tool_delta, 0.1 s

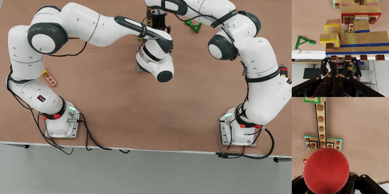R 74 969 723, 6 87 -50, 99 0 13, 50. L 78 893 680, 1 47 88, -100 0 1, 0. Camera 1138, -1 93 36, 100 1 0

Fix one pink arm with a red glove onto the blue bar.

R504499501500502500499 L502502500500500500499
